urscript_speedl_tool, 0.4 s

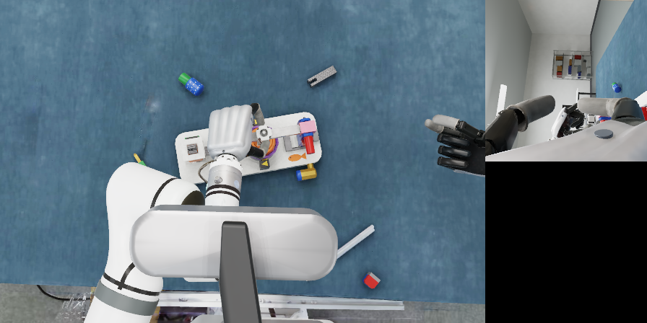R 348 903 215, -77 -5 63, -2 100 5, 22, tips -1 95 123, -16 115 150, -14 79 81, -30 80 71, -46 83 61. L 41 965 205, 69 71 14, -18 -2 98, 29, tips 0 90 125, 20 118 147, 18 80 82, 34 81 71, 54 79 71. Camera 1120, 0 99 15, 100 0 0

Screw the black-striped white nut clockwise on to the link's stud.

speedl(in_tool([0.000, 0.000, 0.000, 0.00, 0.00, 0.00]), a=5) # right
rq_move(189) # right
set_thumb([0.000, 0.000, 0.000]) # right
set_index([0.000, 0.000, 0.000]) # right
set_middle([0.000, 0.000, 0.000]) # right
set_ring([0.000, 0.000, 0.000]) # right
set_little([0.000, 0.000, 0.000]) # right
speedl(in_tool([0.001, 0.001, 0.000, 0.21, -0.01, 0.22]), a=5) # left
rq_move(196) # left
set_thumb([0.000, 0.000, 0.000]) # left
set_index([0.000, 0.000, 0.000]) # left
set_middle([0.000, 0.000, 0.000]) # left
set_ring([0.000, 0.000, 0.000]) # left
set_little([0.000, 0.000, 0.000]) # left
